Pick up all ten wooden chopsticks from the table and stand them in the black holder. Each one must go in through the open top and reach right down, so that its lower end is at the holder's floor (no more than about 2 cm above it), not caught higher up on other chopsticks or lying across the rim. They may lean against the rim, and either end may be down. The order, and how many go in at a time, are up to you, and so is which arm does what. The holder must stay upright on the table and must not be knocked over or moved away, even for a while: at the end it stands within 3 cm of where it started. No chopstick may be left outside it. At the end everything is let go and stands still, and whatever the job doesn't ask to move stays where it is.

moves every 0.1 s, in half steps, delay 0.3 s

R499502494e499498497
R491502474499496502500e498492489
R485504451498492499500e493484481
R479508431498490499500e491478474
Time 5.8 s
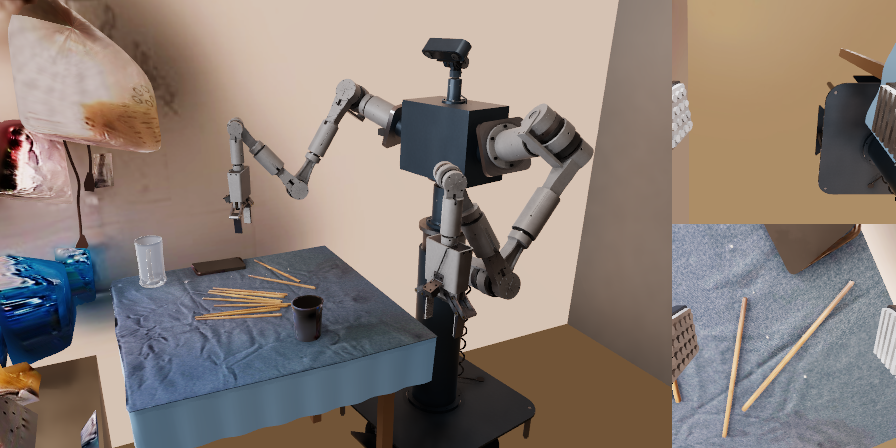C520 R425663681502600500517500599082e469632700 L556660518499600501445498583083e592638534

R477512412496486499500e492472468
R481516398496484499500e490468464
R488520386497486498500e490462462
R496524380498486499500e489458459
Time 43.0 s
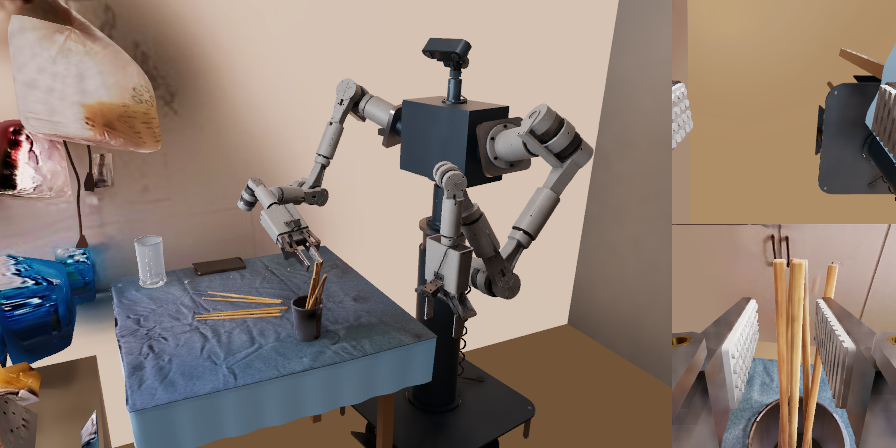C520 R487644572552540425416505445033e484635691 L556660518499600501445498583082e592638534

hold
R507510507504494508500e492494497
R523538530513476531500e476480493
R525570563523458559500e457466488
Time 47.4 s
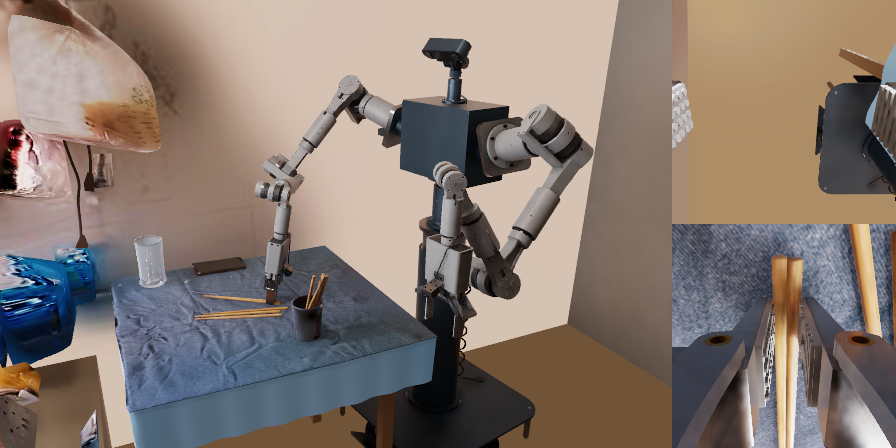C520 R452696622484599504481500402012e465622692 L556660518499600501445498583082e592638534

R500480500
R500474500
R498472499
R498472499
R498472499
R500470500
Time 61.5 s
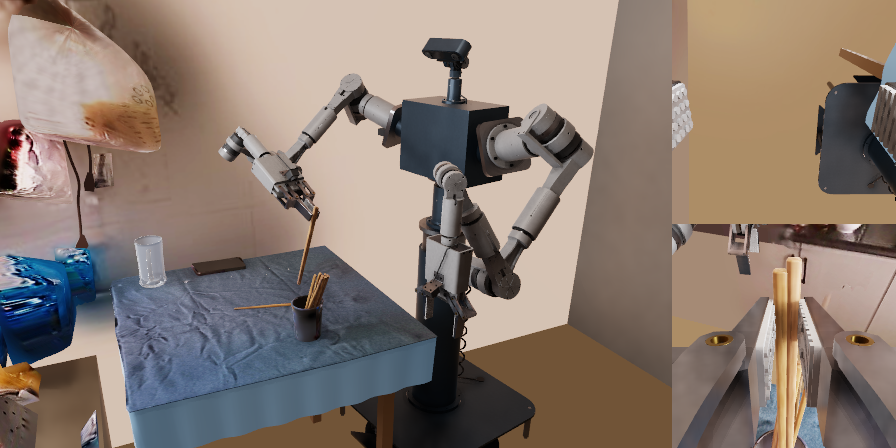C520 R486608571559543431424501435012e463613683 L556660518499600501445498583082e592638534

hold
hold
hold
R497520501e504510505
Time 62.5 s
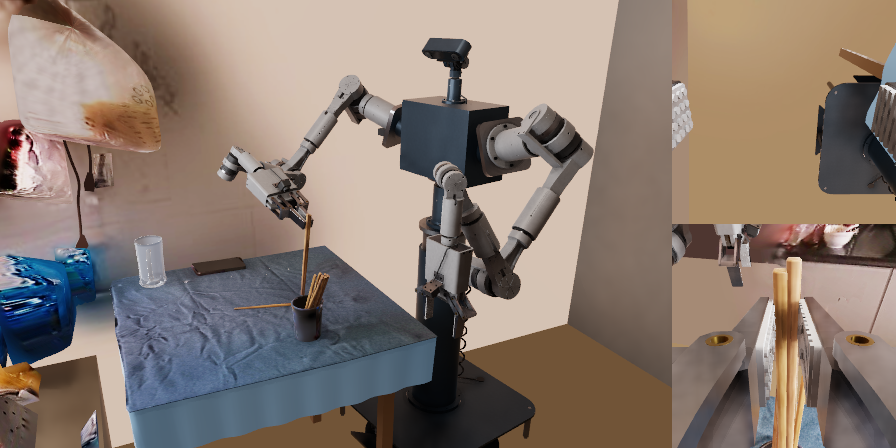C520 R483620571559536428422504438012e467621688 L556660518499600501445498583082e592638534

R501508503
hold
hold
hold
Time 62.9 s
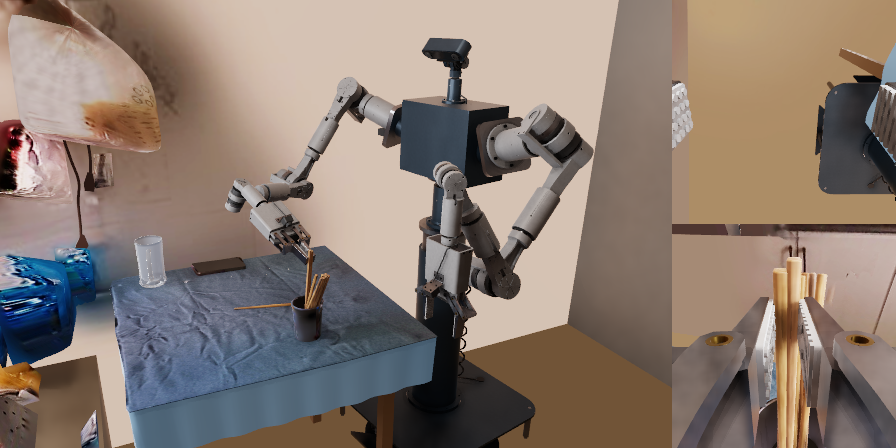C520 R484640574560537429422506438012e472629693 L556660518499600501445498583082e592638534

hold
R499500502500500500514
R498500503500500500514
R499498502500500500513
R500500500500500500505
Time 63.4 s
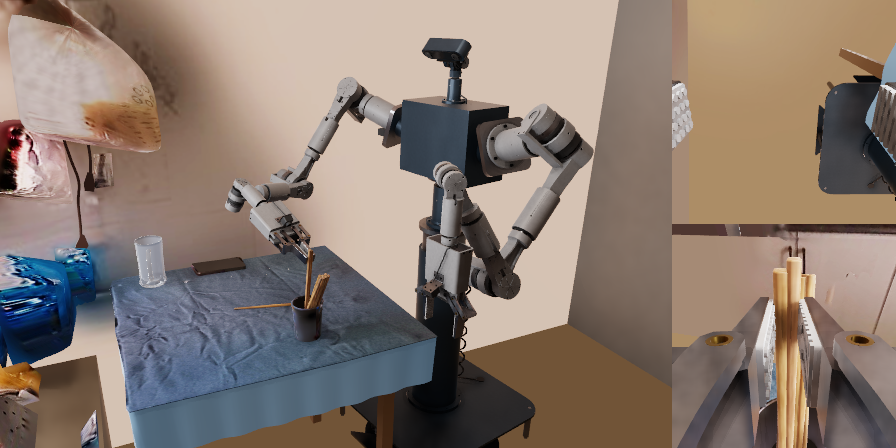C520 R484640574560536429422506438012e472629693 L556660518499600501445498583082e592638534

hold
hold
hold
hold
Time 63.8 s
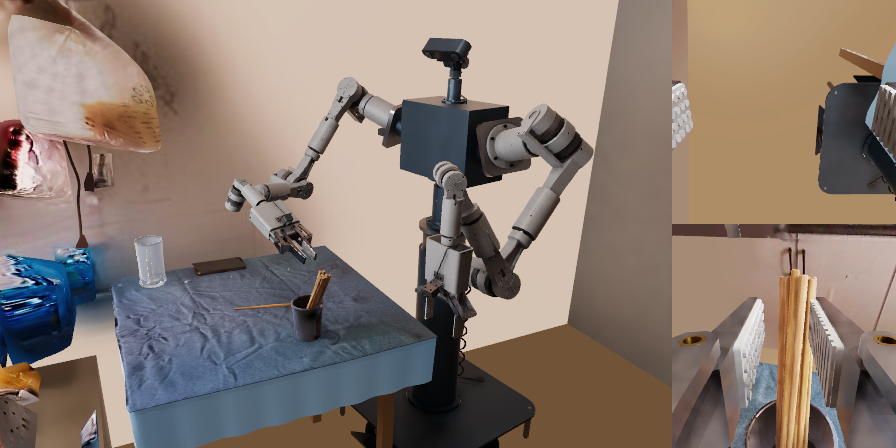C520 R484640574560536428422506438023e472629693 L556660518499600501445498583082e592638534

R509510504501496506500e498498499
R535540516508484520500e498496496
R560580536515472539500e496492495
R572610558521460555500e493490496
R562632583525450567500e490486493
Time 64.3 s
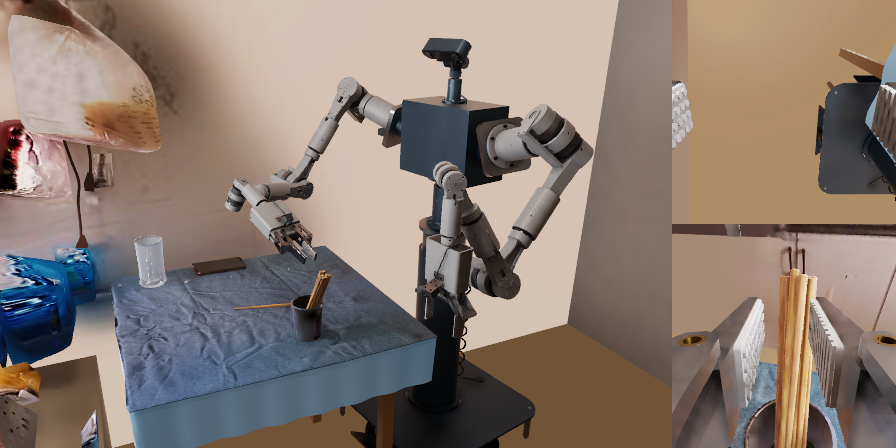C520 R485642575560539430423504436023e471629693 L556660518499600501445498583082e592638534

R535638603528444577500e488482492
R499628613527442581500e488482492
R464608611526442580500e488482492
R438582600525446577500e487482494
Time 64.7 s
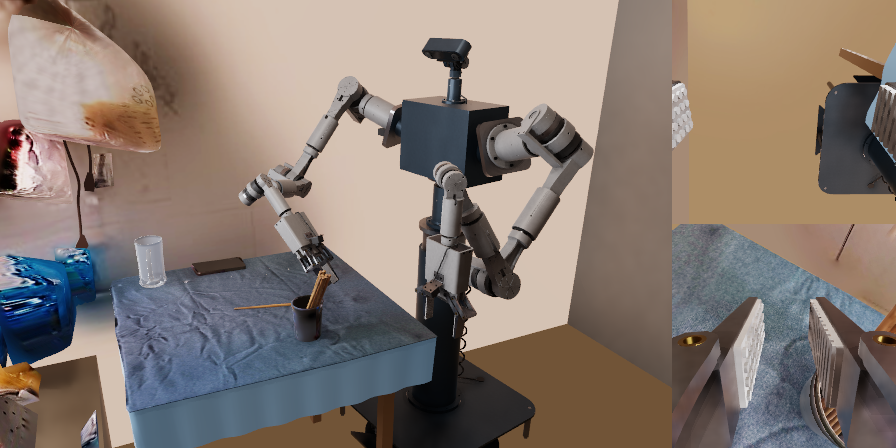C520 R498667589553574459450488414023e470627692 L556660518499600501445498583082e592638534

R424552584521452569500e487482494
R426526564516462559500e488484497
R439510544512472544500e491488496
R463502523507482526500e495492497
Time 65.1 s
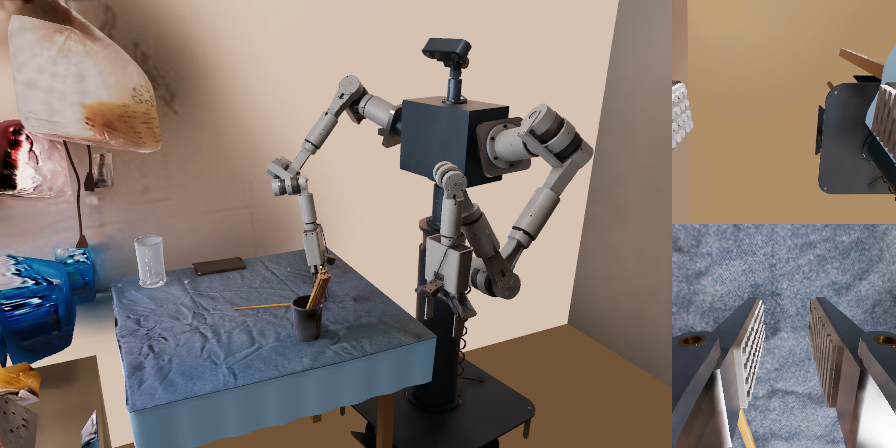C520 R490688612511599491497491400023e468623690 L556660518499600501445498583082e592638534

R486500507503494509500e498496499
hold
hold
hold
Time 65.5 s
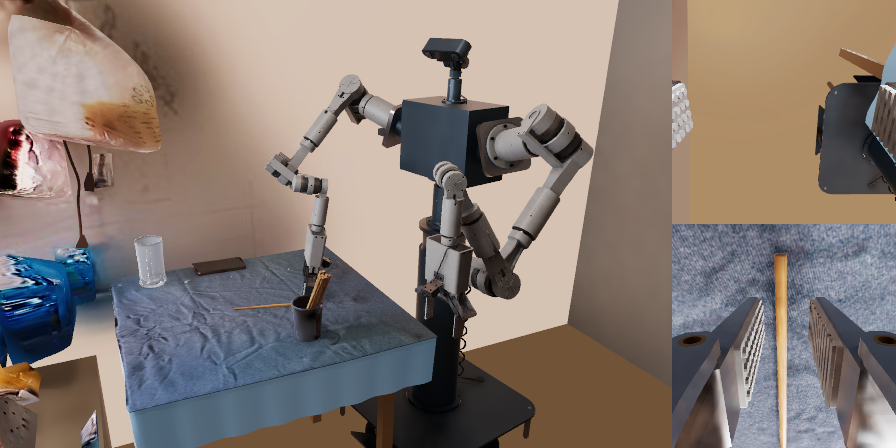C520 R479691621485599498516500401023e466621690 L556660518499600501445498583082e592638534

hold
R499512502
R498524503
R499518504
R501514503
R500514500
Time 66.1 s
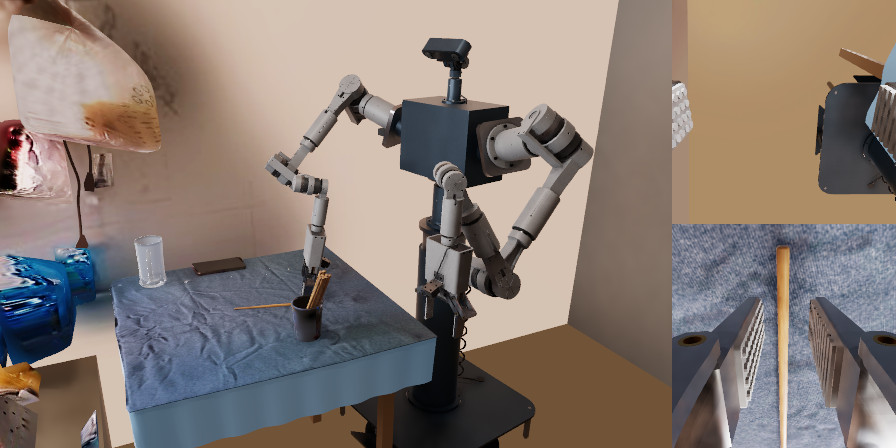C520 R478692620484599498516501401024e466621690 L556660518499600501445498583082e592638534

R500514500
R502514501
R502510501
R502508501
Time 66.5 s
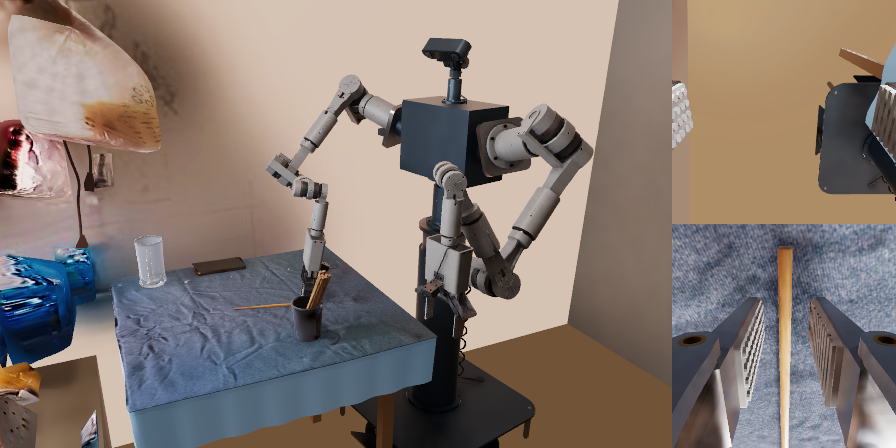C520 R478695621484599498516501401024e466622691 L556660518499600501445498583082e592638534

R500500500
R500494500
R500496500500500500477
R500498500500500500477
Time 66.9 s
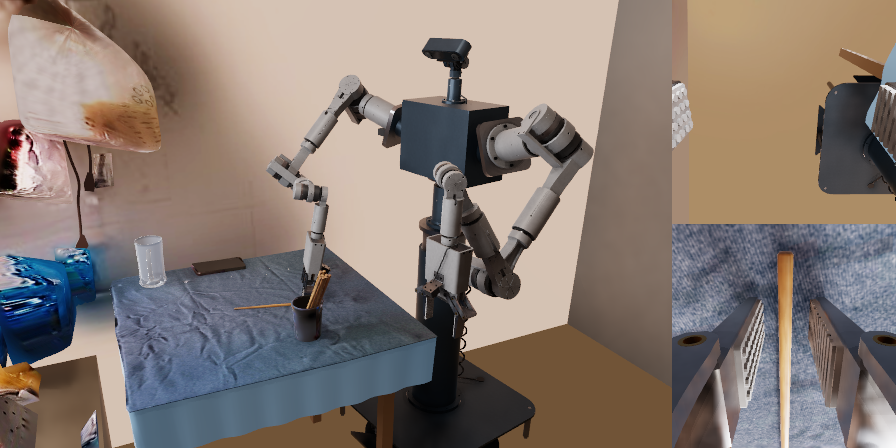C520 R478697621484599498516501401024e467623691 L556660518499600501445498583082e592638534

R500500500500500500486
hold
hold
hold
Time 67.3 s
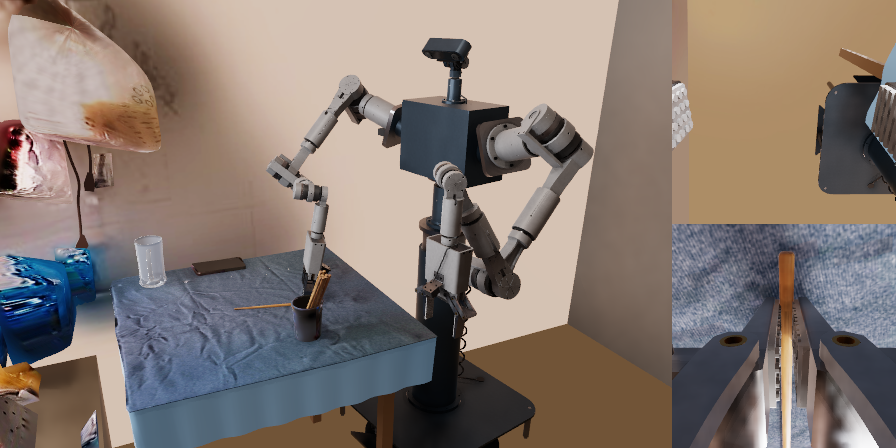C520 R478696621484599498516501401005e467623691 L556660518499600501445498583082e592638534

R500490500
R500480500
R501474498
R498472499
R498470499e486482493
R498472499
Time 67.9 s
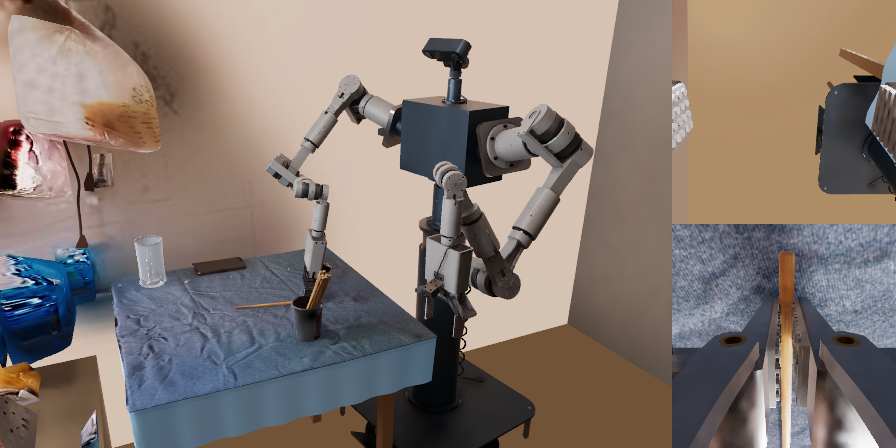C520 R479695622484599499517502401005e466622690 L556660518499600501445498583082e592638534

R497470498
R498482499
R498496499
hold
